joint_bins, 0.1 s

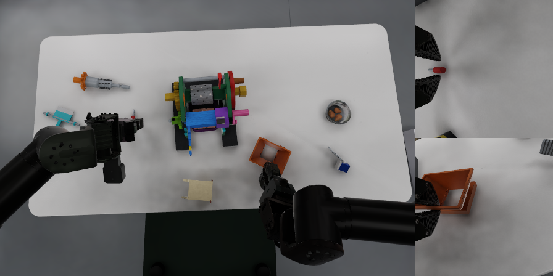R joints -58 -54 92 -135 98 -67 65, 330 -173 52, 58 0 -81, -75 38 -54, 5. L joints -50 53 -66 -97 -70 -39 -53, 488 230 26, 39 -2 -92, 3 100 0, 24. Camera 284 -8 867, 17 1 -99, -3 -100 -1

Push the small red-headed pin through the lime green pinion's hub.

128 128 128 128 128 128 128 0 128 127 127 130 126 128 130 61
